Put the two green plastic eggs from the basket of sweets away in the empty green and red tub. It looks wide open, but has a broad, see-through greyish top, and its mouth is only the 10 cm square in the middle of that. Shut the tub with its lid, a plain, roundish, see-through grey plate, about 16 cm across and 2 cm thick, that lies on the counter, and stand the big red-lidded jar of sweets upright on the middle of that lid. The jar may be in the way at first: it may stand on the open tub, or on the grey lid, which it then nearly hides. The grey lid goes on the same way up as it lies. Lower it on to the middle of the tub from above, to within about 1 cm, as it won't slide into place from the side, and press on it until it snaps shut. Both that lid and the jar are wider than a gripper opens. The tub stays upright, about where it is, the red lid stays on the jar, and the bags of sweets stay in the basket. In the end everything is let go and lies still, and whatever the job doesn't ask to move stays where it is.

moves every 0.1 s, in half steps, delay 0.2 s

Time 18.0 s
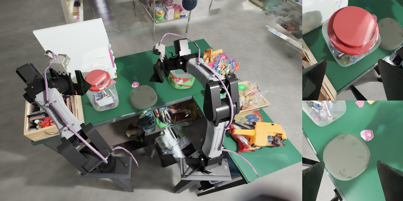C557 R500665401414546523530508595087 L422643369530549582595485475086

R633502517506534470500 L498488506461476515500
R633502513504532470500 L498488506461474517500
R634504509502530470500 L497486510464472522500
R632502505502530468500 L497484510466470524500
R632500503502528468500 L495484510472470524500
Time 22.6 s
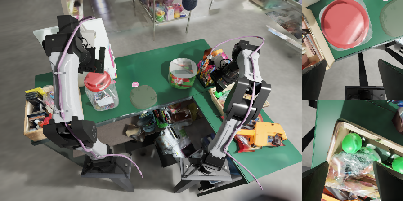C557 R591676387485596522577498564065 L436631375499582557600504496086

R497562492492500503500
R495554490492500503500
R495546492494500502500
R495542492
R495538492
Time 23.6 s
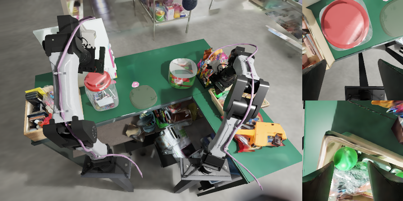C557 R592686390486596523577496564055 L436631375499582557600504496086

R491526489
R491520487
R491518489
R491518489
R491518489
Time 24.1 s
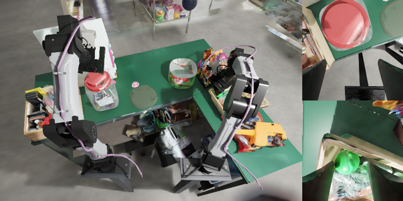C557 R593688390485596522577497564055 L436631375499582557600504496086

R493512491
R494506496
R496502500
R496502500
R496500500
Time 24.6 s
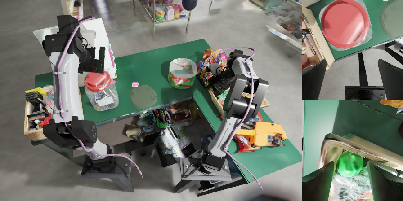C557 R592690389485597521577498564055 L436631375499582557600504496086

R496500500
hold
R498500500500500500460
R498500500500500500460
R494502496498500502460
R494500494498500502460
R496500496500500502460
R498482496
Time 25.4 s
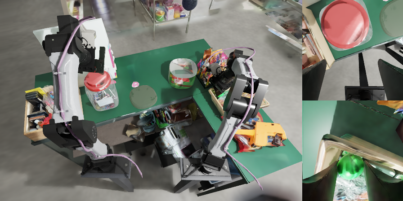C557 R593690389486597522577497564042 L436631375499582557600504496086

R498464494
R503422492
R512380505508500497490
R521350517516500495490
R526342524521500491490
R519372543523508490490
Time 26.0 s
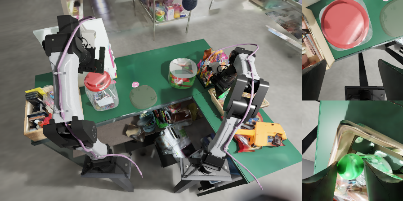C557 R590682384482597513577506564042 L436631375499582557600504496086

R506412563521514487490
R487460575515522491490
R469486576511528491490
R459494575513532491490
R461490577517536491490
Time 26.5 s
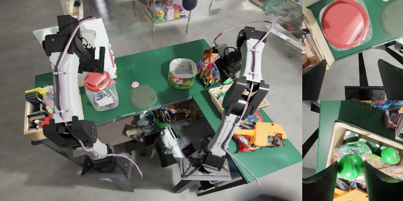C557 R590662392485596523581498559042 L436631375499582557600504496086

R461488573519538493490
R459492571519538493490
R455494569518538495490
R453494571518538497490
R451492569518538499490
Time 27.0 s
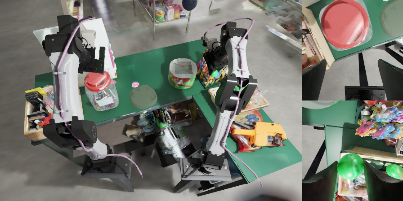C557 R578665405491594532590494544042 L436631375499582557600504496086

R449490567520538499490
R447490565522536502490
R445488564522536502490
R444490560522534504490
R448490557520532503490
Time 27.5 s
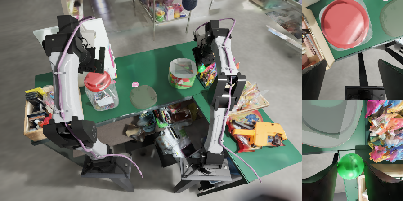C557 R565667416494591541596494526042 L436631375499582557600504496086

R463488544518528503490
R473486540516524501490
R477482539516522501490
R479484537516520499490
R479484537516516499490
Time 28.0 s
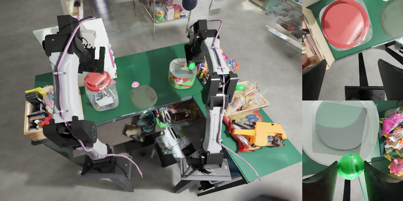C557 R554669423495588547599498513042 L436631375499582557600504496086

R484480531516514497490
R492482528512512497490
R496482526512512497490
R494484526512510497490
R492482528514510495490
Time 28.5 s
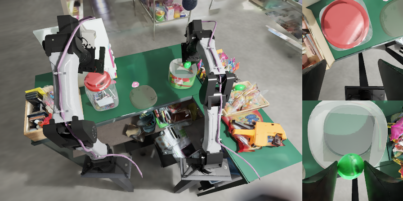C557 R549670426496586550600501506042 L436631375499582557600504496086

R488482527514510495490
R494484524510510495490
R501486520510508495490
R507484521510506495490
R507482517510506495490
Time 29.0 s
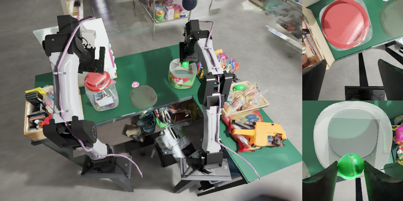C557 R547670427497585552600502503042 L436631375499582557600504496086

R507482515508506495490
R507482515509506493490
R505484514508504495490
R503486512506502496490
R501490508
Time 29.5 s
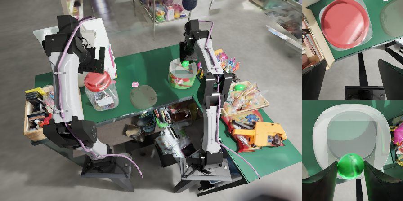C557 R547669428499584554600501501042 L436631375499582557600504496086

R500494504
hold
R498504498
R498504498
hold
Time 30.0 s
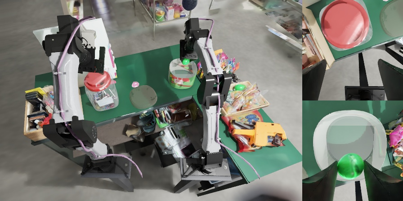C557 R547667430500583556600499501042 L436631375499582557600504496086

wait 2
R500516504
R497530510498502500490
R497556518494502500490
R496580522490502499490
R498592524488502499490
R500584526492502499490
R500544522
R503530520500502502490
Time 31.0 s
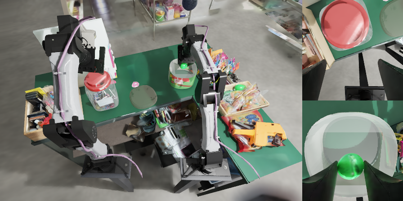C557 R547681433501586551600499500042 L436631375499582557600504496086

R503526520
R503528516500502502490
R505534510
R505534508
R505526508498500502490
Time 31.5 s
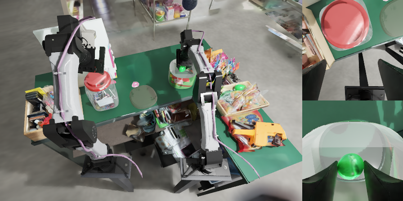C557 R546690436501587549600499500042 L436631375499582557600504496086

R506526504
R506528502
R506520504
R506516506498500502490
R506520504
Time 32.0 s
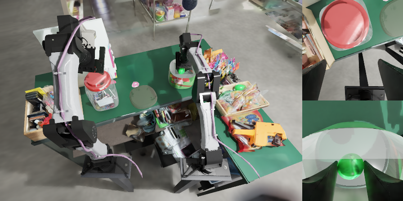C557 R546695437501588548600499500042 L436631375499582557600504496086

R506520504
R506510502
R506502504
R506502504
R506502504
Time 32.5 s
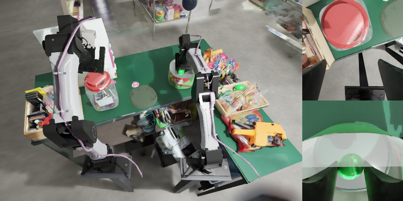C557 R546698437501589546600498500042 L436631375499582557600504496086

R504500504
R504498504
R504500502
hold
hold
hold
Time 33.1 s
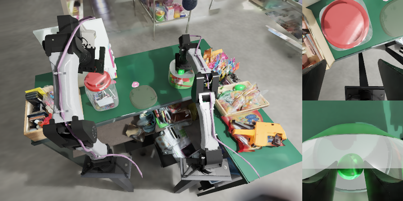C557 R546698438501588547600499500042 L436631375499582557600504496086

hold
hold
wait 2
R500500498500500500514
R500500498500500500508
R500500496498500500507
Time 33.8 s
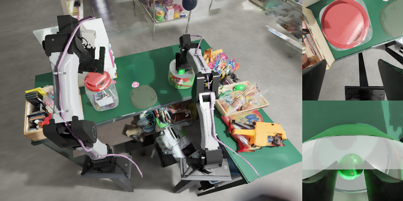C557 R546698438501588547600499500042 L436631375499582557600504496086

R498502496
R498500496
hold
hold
R498482496502500500500
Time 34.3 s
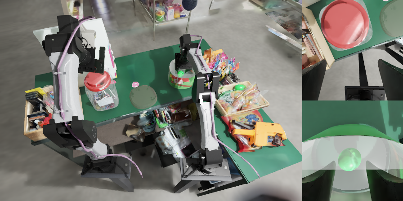C557 R547698438501588547600499499050 L436631375499582557600504496086

R496466496
R497428486508500499500
R497386484514500499500
R498350474520500499500
R498326464524500500500
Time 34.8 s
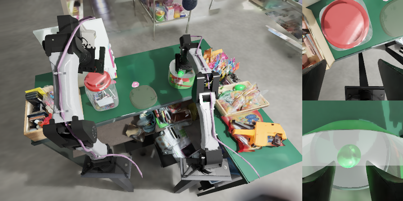C557 R547697436501590544600499499050 L436631375499582557600504496086

R498360472522500500500
R498378464514500499500
R499394454506500498500
R519410453500498496500
R540402467506496494500
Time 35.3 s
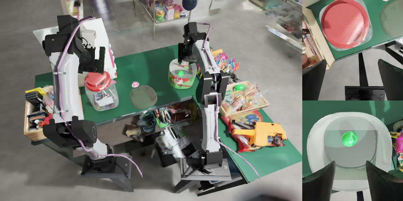C557 R548675430501586551600500499050 L436631375499582557600504496086

R558414472507492492500
R578430471505490490500
R584446470501488490500
R580450467501486492500
R574454467501484492500
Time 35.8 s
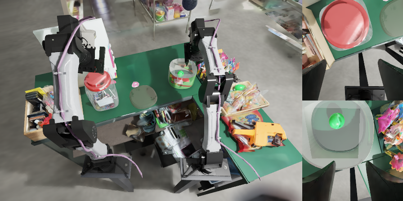C557 R557669423503590544600496502050 L436631375499582557600504496086

R573454465498484494500
R571462459496482494500
R571468463496482496500
R571472463496482496500
R569474457496482498500
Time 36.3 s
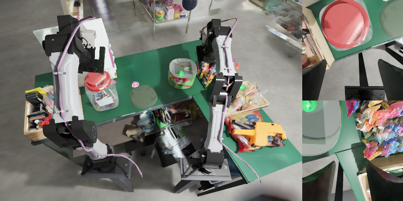C557 R573669417504593536599493508050 L436631375499582557600504496086

R569476461498480498500
R569480455496480498500
R567480455496480500500
R565480454498480500500
R565480458500480500500
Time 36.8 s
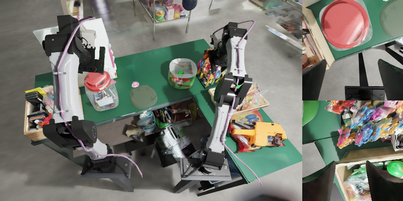C557 R589670410501596529598494516050 L436631375499582557600504496086

R565484458500480500500
R565484458502480500500
R567488461504480500500
R567488462506480498500
R560484470510480499500
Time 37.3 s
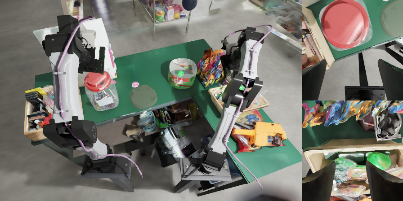C557 R605672403498597525597496524050 L436631375499582557600504496086

R542478479510482497500
R531474484512484497500
R525472488512486497500
R525472486512488497500
R523472486510490497500
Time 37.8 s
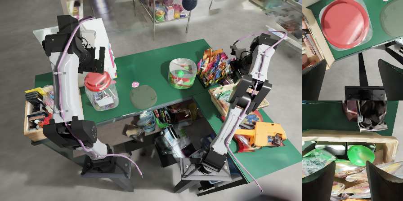C557 R617676398496596526595496531050 L436631375499582557600504496086

R517474487508492497500
R509472491508494497500
R507472492508494497500
R509474493508494497500
R513474491510494497500
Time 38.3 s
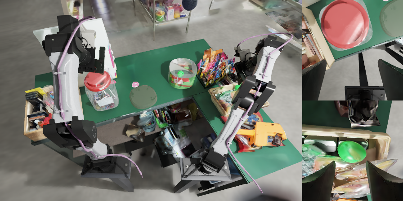C557 R622676397495596528594494535050 L436631375499582557600504496086

R513476491510496497500
R507474488508496499500
R501470492508496499500
R496466494508496499500
R494466496506498498500
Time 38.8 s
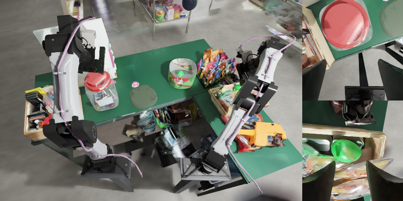C557 R625677396495596529593493536050 L436631375499582557600504496086

R494466494506498498500
R496466496508498497500
R498468498508498497500
R498476496
R498494498
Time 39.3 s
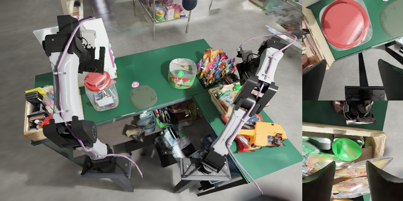C557 R624675396495595531593493537050 L436631375499582557600504496086

R500510498
R500514498
R500514498
R500510500
R500508502
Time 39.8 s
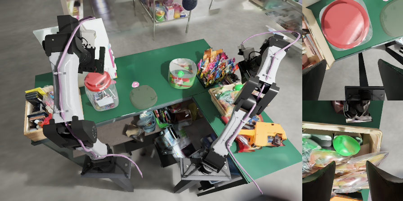C557 R624672395496594533592491537050 L436631375499582557600504496086

R500506502
R500506502
R500506502
R500506502
R500506502
R500506502
R500506500
R500506500
R500506500
R500506500
R500506500
R498514498496500502522
R494524498494500504522
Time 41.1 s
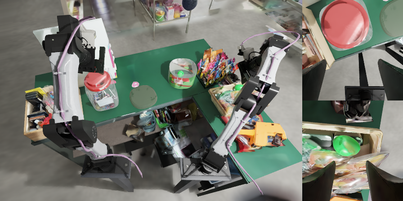C557 R624672396496594533592491537050 L436631375499582557600504496086

R494542498492498505513
R494550498492498505500
R492548499494498506500
R492540501
R494530504
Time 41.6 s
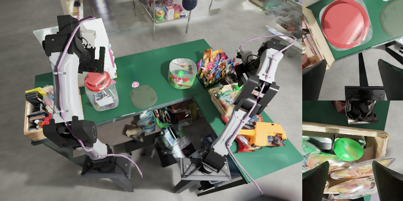C557 R624678395494595530593494537072 L436631375499582557600504496086

R492524503
R492518503
R492512503
R494508504
R494508506
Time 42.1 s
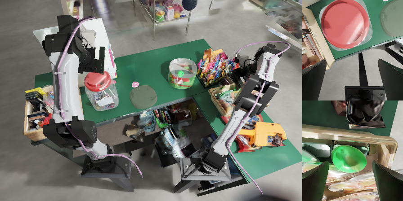C557 R624685395493596528593496538072 L436631375499582557600504496086

R494508506
R494502504
R494498502
R494496502
R494496504
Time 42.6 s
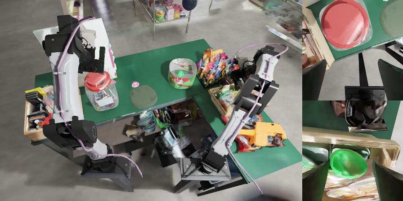C557 R624687395493596528593496538072 L436631375499582557600504496086

R494492504
R494492504
R494492504
R496492504
R496494504
R496494504
R496494502
R498494502
R500494500
R500494500
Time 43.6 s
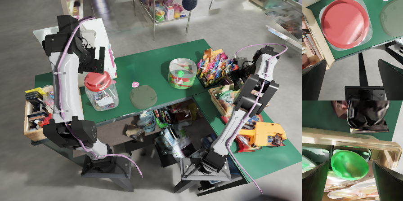C557 R623688395492596528592497538072 L436631375499582557600504496086

R500494500
R500494500
R500494500
R500494500
R500494500
R500494500
R500494500
R500494500
R500496500
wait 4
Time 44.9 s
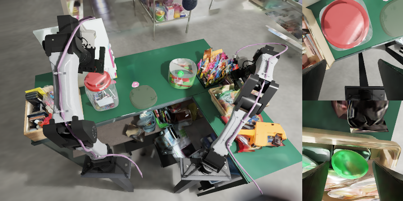C557 R623687396492596529592496538072 L436631375499582557600504496086

R500500500500500500460
R500500500500500500460
R500500500500500500460
R500500500500500500460
R500500500500500500460
R500482496
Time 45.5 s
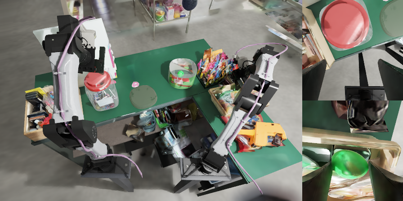C557 R623687396492596529592496538058 L436631375499582557600504496086

R502464494
R505422490506502496490
R514384497517502493490
R522360502525502490490
R528348508531502486490
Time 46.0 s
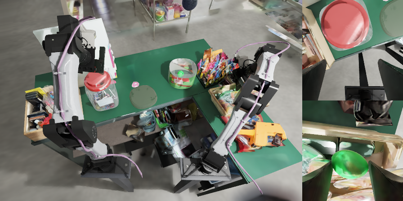C557 R622682393491596526592498538058 L436631375499582557600504496086

R511376517527506488490
R492410524521508491490
R462460527506510498490
R442496532498512504490
R430528533487514509490
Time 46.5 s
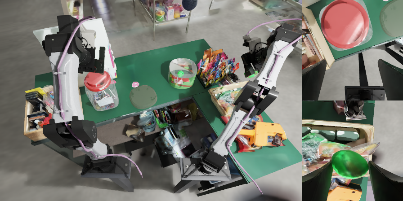C557 R621654395499591542593485535058 L436631375499582557600504496086

R432540525483518509490
R436542520481522507490
R437544518479524507490
R437538516482524505490
R437540518484524503490
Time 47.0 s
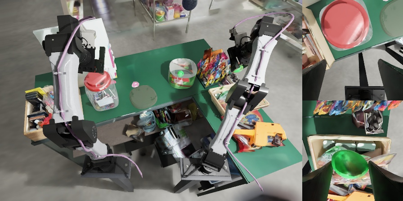C557 R604654401496592539594491532058 L436631375499582557600504496086

R440544524488524501490
R438546524488524499490
R438532522492522497490
R440520526498522496490
R442518530502522496490
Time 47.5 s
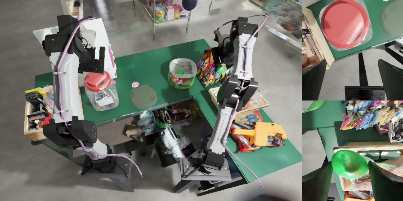C557 R587660405495594533597496524058 L436631375499582557600504496086

R444520532504524496490
R444518532506524496490
R446516534508522497490
R446512534510522499490
R447510536512522499490
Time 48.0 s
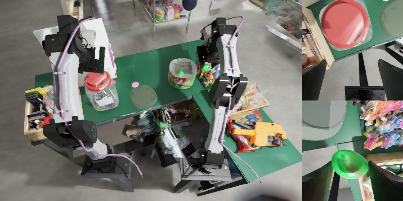C557 R570664413497593537599497516058 L436631375499582557600504496086

R447512538512520499490
R451512537512520499490
R470514526506518498490
R479520521504516498490
R486522525504514498490
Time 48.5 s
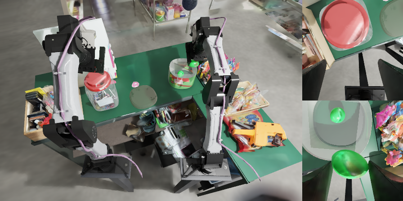C557 R556665421498589546600498509058 L436631375499582557600504496086

R486524523504512498490
R487524519502512498490
R491526515500510496490
R499524514498510496490
R503526514498508494490
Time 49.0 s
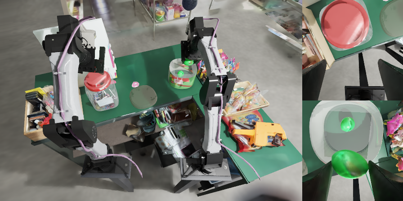C557 R549665424497586551600501504058 L436631375499582557600504496086

R503526516500508494490
R499528518500508494490
R497530516498508496490
R501530512496508496490
R507530513496508494490
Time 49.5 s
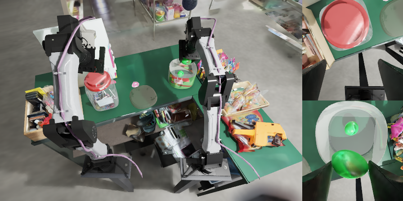C557 R547665426497584554600502503058 L436631375499582557600504496086

R511528513496506494490
R511530513496506494490
R511530513496506494490
R511530513496506494490
R509528511496504494490
